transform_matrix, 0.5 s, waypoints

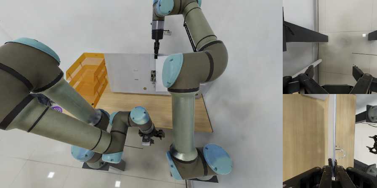R 596 -34 340, -36 1 -93, -93 3 36, 4. L 116 -39 57, -1 -25 -97, 4 97 -25, 88. Camera -102 -11 771, 63 9 -77, 9 -100 -5
right matrix: -0.031 -0.933 -0.359 0.596 -1.000 0.029 0.011 -0.034 0.000 0.359 -0.933 0.340; gripper: 0.004
left matrix: -0.999 0.037 -0.014 0.116 0.039 0.966 -0.254 -0.039 0.005 -0.254 -0.967 0.057; gripper: 0.088

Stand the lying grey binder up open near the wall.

right matrix: -0.039 -0.999 0.037 0.716 -0.999 0.039 -0.004 -0.025 0.002 -0.037 -0.999 0.355; gripper: 0.000
left matrix: -0.999 0.037 -0.015 0.116 0.039 0.967 -0.253 -0.040 0.005 -0.254 -0.967 0.057
